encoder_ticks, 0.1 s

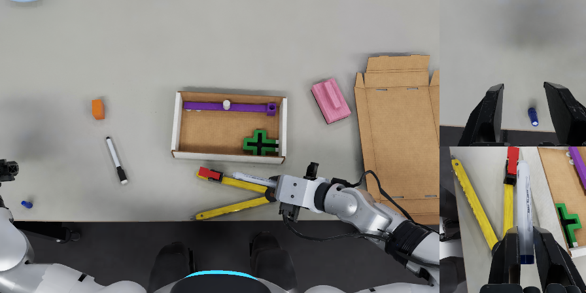R joints -52 -88 78 -30 46 2 20, 240 -92 84, 31 70 -65, 95 -20 25, 13. L joints -69 84 -81 51 -60 56 -49, 256 429 79, 29 3 -96, 12 -99 0, 36. Camera 60 6 938, 28 1 -96, 3 -100 0
1457,1048,2940,1704,2574,2066,2272,13,1258,3005,1130,2628,1370,2689,1492,36

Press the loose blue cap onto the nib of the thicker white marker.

1457,1048,2940,1704,2574,2066,2272,0,1239,2998,1077,2608,1447,2689,1424,36
